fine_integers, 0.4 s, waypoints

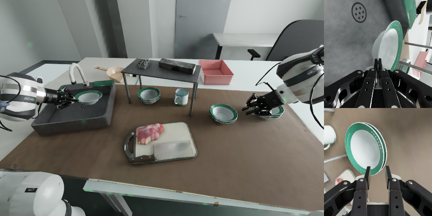R 532 -368 118, 25 54 -81, -34 -73 -59, 30. L 510 593 138, 65 -37 -66, 58 -32 75, 3. Camera -73 3 623, 75 11 -65, 12 -99 -2
53185,-36780,11767,-24575,5408,-1786,2957,51009,59314,13777,20352,11878,5270,345

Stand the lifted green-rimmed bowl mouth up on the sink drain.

53578,-36815,9228,-24919,5159,-1541,3003,54288,67491,8278,19770,12676,5809,10
